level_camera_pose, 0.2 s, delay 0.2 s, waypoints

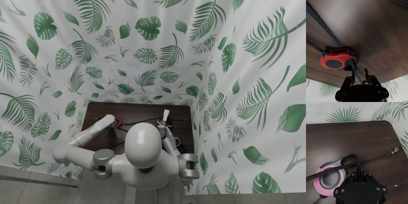R 173 1349 588, 32 70 64, 95 -22 -24, 12. L -345 1320 527, -23 95 22, -68 1 -73, 25. Camera 1388, 2 86 51, 100 -2 0
R543837397532570564595478476012 L414830382477595522432501427025

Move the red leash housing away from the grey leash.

R543837397532570563595478476000 L414834382470591528432500427024
